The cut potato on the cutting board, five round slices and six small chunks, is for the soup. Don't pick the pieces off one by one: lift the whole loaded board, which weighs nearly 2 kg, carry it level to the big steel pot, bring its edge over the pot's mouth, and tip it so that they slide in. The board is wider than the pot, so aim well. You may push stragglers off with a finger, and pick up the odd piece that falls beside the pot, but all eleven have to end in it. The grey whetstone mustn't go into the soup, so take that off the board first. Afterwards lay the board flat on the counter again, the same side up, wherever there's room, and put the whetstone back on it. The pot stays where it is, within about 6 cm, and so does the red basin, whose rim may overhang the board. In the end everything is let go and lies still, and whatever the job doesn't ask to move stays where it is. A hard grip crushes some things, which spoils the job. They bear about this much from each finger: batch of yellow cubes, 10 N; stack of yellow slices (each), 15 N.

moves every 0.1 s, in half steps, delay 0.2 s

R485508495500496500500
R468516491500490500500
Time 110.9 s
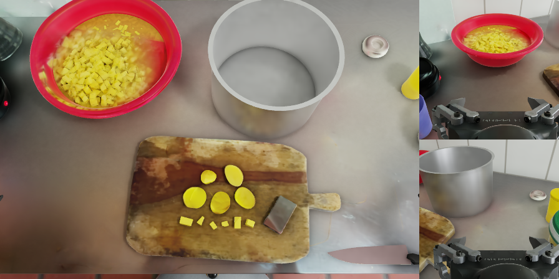C570 R612668289467557575592501539102e611633145 L385670289529559575593501463102e389636147

R431538478500480500500e495466488
R401552469499472498500e494460487
R382566459497468500500
R378564461497466500500
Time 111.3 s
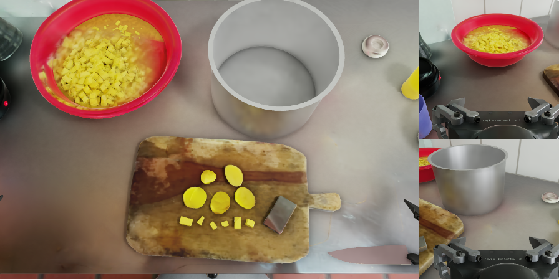C570 R601674285459557571587500550102e611631145 L385670289529559575593501463102e389636147

R377564459497466500500
R375562460498466501500
R376560462498466501500
R379558462498468501500
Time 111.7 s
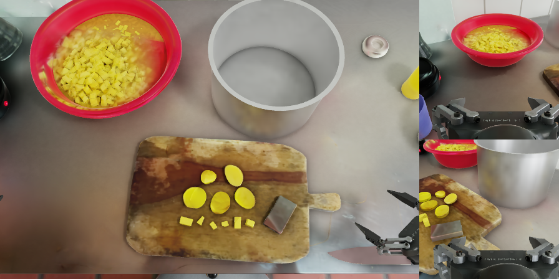C570 R577687278444558559572499569102e613628146 L385670289529559575593501463102e389636147

R397548468498472501500
R414540471498476501500
R442526482500484500500
R461514489500490500500
